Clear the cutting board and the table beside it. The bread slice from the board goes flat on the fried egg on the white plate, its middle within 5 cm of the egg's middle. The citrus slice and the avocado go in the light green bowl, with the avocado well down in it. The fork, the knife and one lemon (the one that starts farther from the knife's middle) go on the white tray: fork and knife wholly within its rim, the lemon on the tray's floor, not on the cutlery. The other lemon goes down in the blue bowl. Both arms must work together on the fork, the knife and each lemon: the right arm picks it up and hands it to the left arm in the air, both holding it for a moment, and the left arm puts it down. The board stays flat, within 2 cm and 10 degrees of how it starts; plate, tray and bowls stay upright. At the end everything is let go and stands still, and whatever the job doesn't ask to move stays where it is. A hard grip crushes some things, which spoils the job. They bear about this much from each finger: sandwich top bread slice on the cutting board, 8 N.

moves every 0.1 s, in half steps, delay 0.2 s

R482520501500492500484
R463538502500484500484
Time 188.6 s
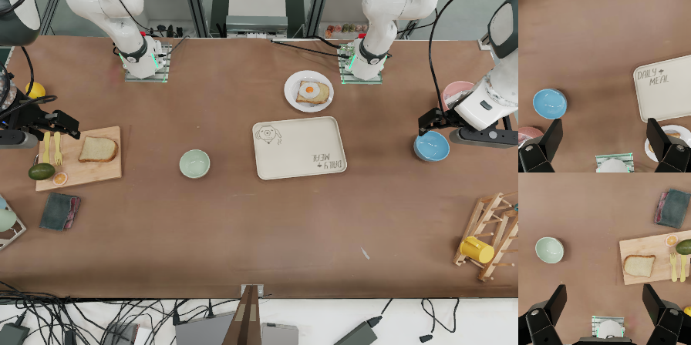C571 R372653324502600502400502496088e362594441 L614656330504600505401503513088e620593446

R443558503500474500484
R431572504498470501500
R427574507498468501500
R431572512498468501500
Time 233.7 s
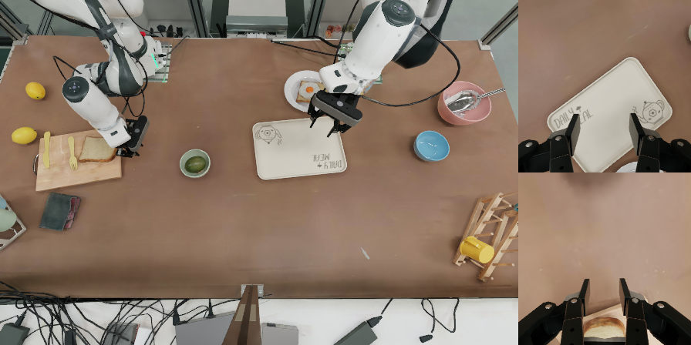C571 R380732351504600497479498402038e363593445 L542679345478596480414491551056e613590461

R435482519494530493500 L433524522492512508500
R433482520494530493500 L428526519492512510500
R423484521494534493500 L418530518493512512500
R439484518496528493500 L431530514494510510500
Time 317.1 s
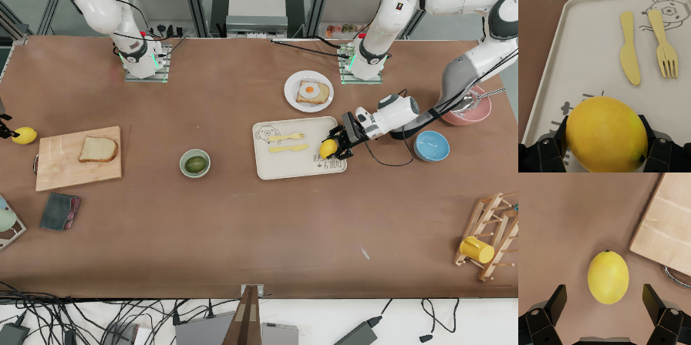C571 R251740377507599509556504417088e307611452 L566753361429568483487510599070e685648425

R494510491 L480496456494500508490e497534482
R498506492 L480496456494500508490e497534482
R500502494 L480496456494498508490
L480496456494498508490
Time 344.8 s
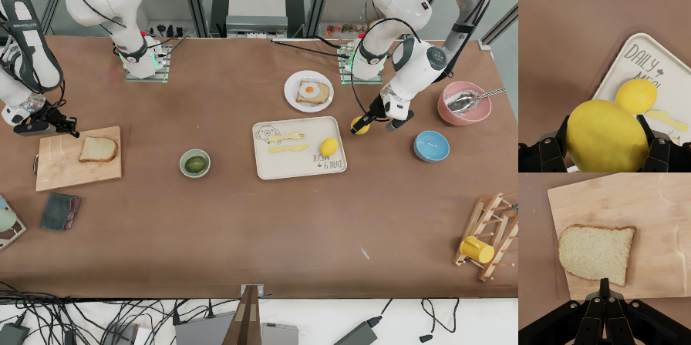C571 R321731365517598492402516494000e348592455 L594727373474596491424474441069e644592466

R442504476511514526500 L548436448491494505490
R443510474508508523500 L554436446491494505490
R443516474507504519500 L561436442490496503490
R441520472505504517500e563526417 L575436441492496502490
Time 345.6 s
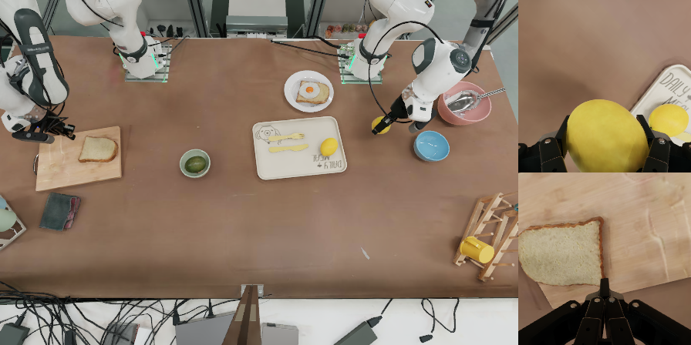C571 R312738366505600501401505510000e358595441 L615728374480598495426482435069e647593470

R468530467498492509500 L568442438490498501490
R471516468498492509500e538528448 L574444437489498499490
R474500465496492507500e532522465 L581446437491498498490
R478490463495492505500 L595450437493498496490
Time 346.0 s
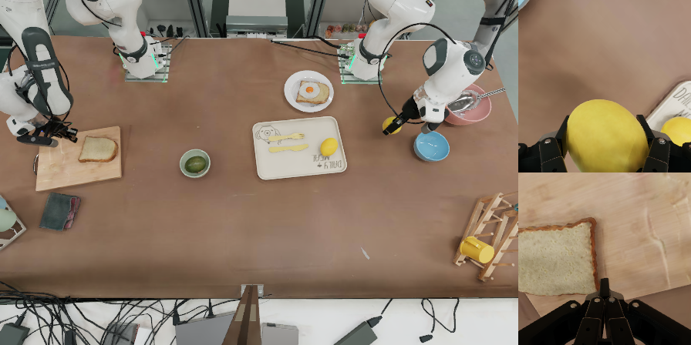C571 R310744367503600502401503511000e362598433 L626728374483598497428485433069e648593472

R480484464495492505500 L581450439491498496490
R481482466495492505500 L589454437492498492490
R485484473495494503500 L596456439493498489490
R491490484 L608458438495496489490
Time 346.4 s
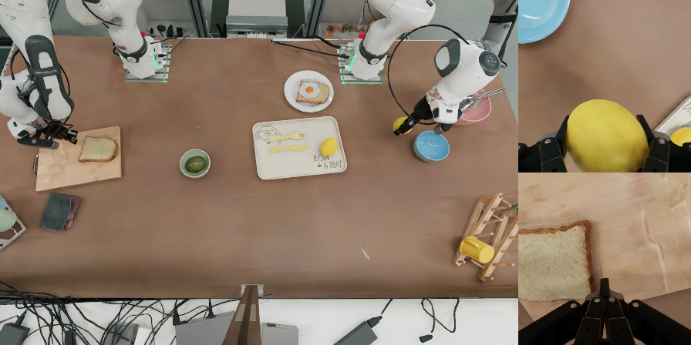C571 R308745365502600501400502510000e365600429 L636727374484599498429487431069e649594472

R497498495e516506491 L593460438493498489490
Re516506491 L599460438494498487490
R501504504 L604462439494498487490
R501504504 L614464439496498485490
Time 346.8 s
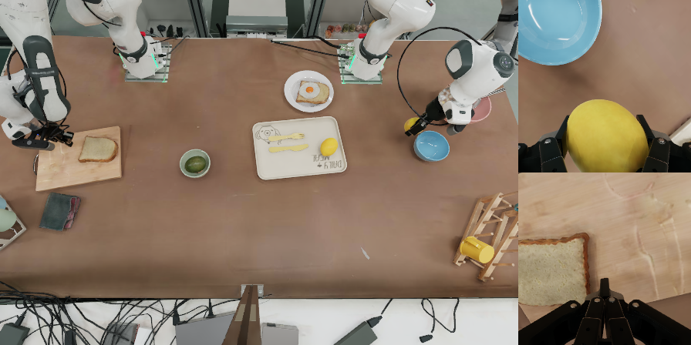C571 R307743362501600499400501507000e366600429 L647727373487599499431490429069e649594471

L596462439494500487490
L595466437496498486490
L597472437498498486490
L601476436498496484490
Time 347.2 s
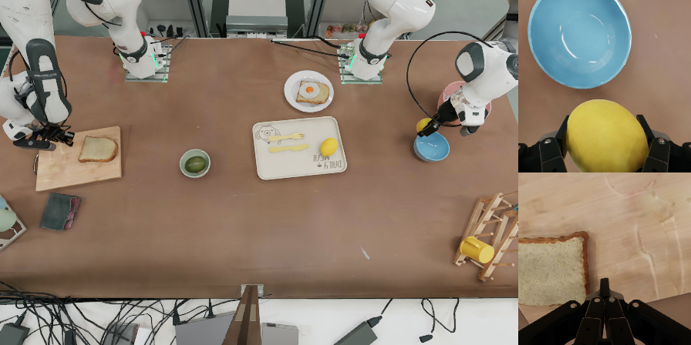C571 R307744362500600500400500507000e368601428 L660728373491600501432494427069e647593468

L578470436496498486490
L565472433494500485490
L544470430493502488490
L540480433490502492490e519508476
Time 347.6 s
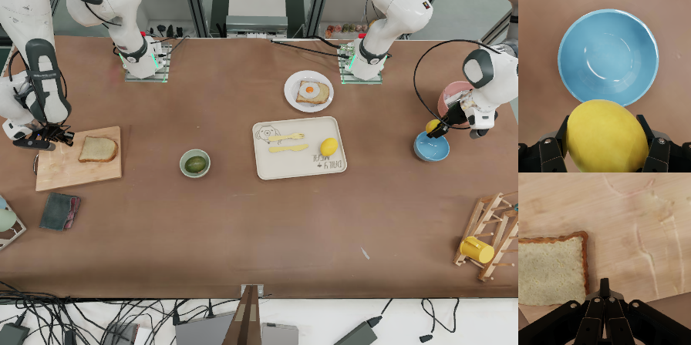C571 R307744362500600500400500507000e368601428 L670731374494600504433500425069e643593461

L538484434488502495490
L535486439489500497490
L523492440488498501490
Re506502500 L510496437487498506490
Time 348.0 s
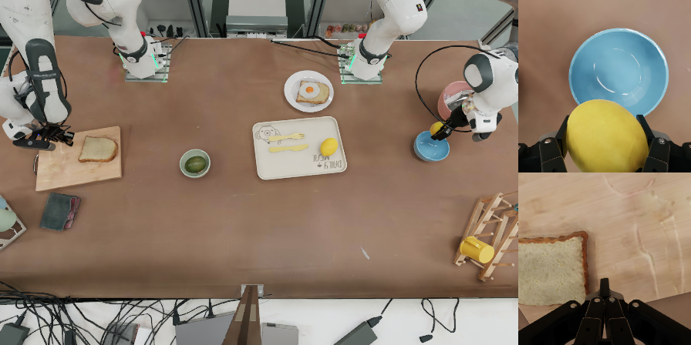C571 R307744362500600500400500507000e368601428 L676732373500600506433505426069e642593456

Re508502500 L502500437488498507490
L499502436488498507490
L499502436488498507490
L501502435488500507490
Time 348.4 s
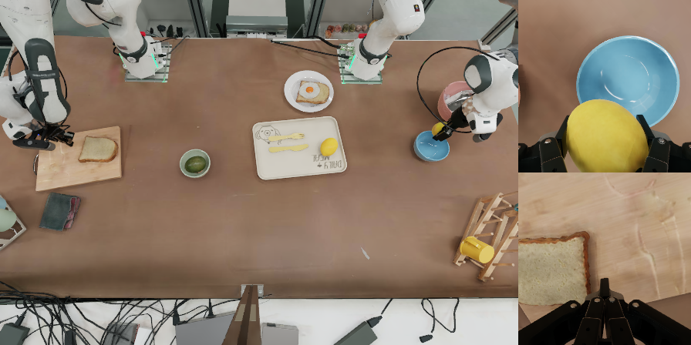C571 R307744362501600499400501508000e368601428 L678734373503600507433507426069e644594456

L501500435488500507490
R497502503 L504496437488498507490
R497502503 L504490437488498507490
R497502503 L504486439487498506490
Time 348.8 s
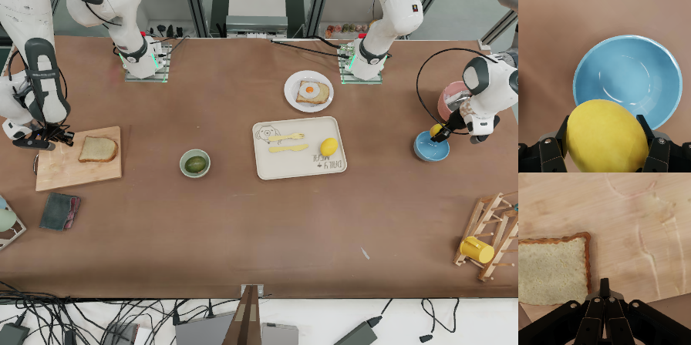C571 R307744362501600499400501507000e369601428 L678737373502600506432506427069e648595456

R497502503 L504484439487498506490
R498502501 L504484439489498505490
L505484441489498505490
L503488448491498505490
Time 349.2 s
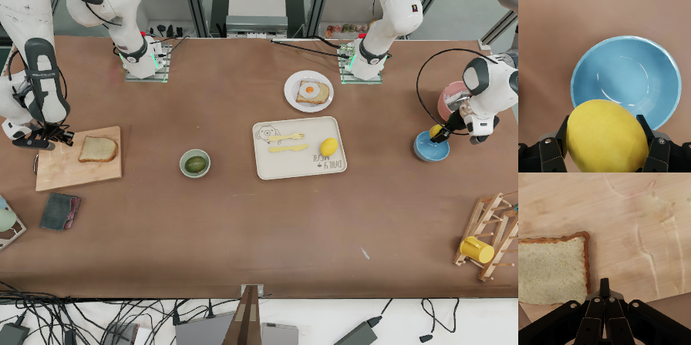C571 R307744362501600499400501507000e369601428 L678737372501600505433505426069e650596456

L500492463493498506490
L501498479
L500500494
hold
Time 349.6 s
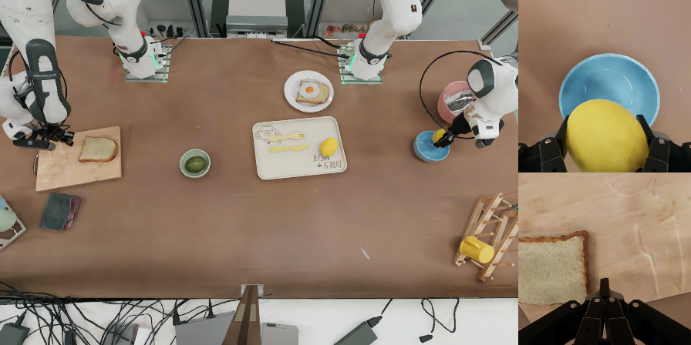C571 R307744362500600500400500507000e369601428 L678735366500600501433500426069e653597455

L499498504
L502496506
L502496506
L502496506
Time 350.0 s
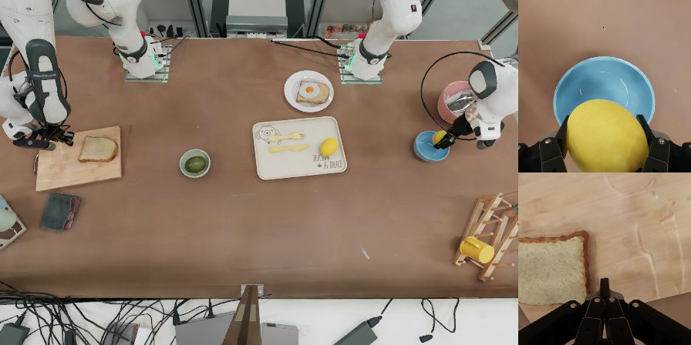C571 R307744362500600500400500507000e369601427 L678736364497600500434498425069e655598456

L501496504
L503494503
L503494503
L503494503
L503496503
L503496505
L503496505
L503498505
L501498504
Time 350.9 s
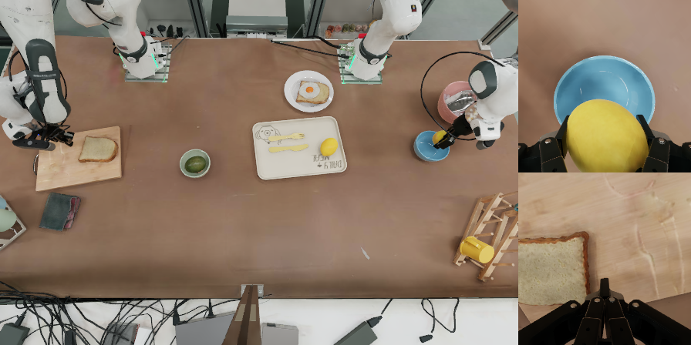C571 R307744362500600500400500507000e369601427 L678736365498600501433499426069e655598455

hold
L499502502
L497504503
L497504503
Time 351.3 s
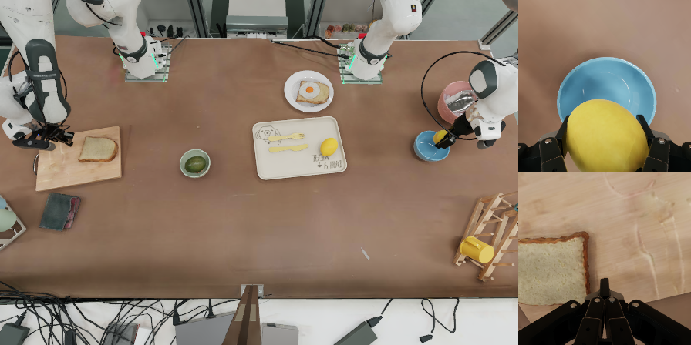C571 R307744362500600500400500507000e369601427 L679735365499600501433500426069e654597455

L497504503
hold
hold
hold
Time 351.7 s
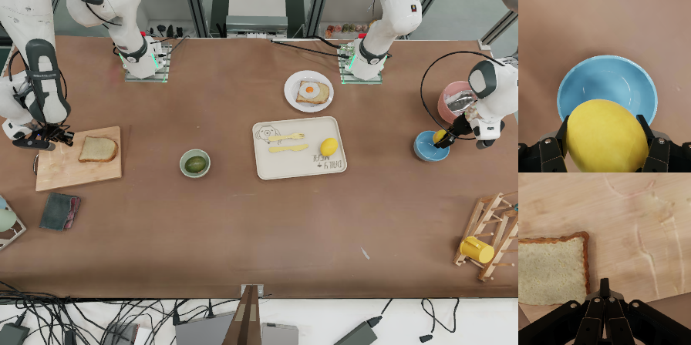C571 R307744362500600500400500507000e369601427 L678735365499600501433500426069e654597455

hold
R500516500 L499514498
R501532502 L499528496
R499548502 L499542496
R494558502 L496552493
R499552498502496506500e526538452 L491560488
